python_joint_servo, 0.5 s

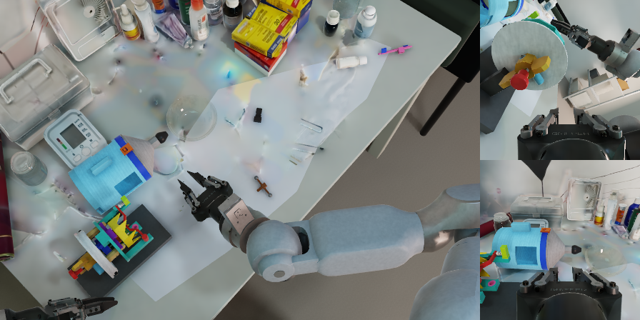R joints -46 47 -32 117 63 -18 58, 507 -115 134, 85 9 -51, 12 -99 2, 23. L joints -6 -40 92 -64 -89 19 79, 387 141 131, -29 -90 -32, -53 -13 84, 25. Camera 126 24 1280, 28 -21 -94, -59 -81 0
right.servo_j([-0.798, 0.816, -0.555, 2.049, 1.097, -0.308, 1.005])
right.gripper.move(0.023)
left.servo_j([-0.107, -0.698, 1.612, -1.111, -1.557, 0.338, 1.382])
left.gripper.move(0.025)

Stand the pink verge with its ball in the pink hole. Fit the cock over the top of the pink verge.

right.servo_j([-0.912, 0.532, -0.445, 2.028, 1.144, -0.155, 0.810])
left.servo_j([-0.394, -0.732, 1.646, -1.395, -1.159, 0.376, 1.244])
left.gripper.move(0.022)
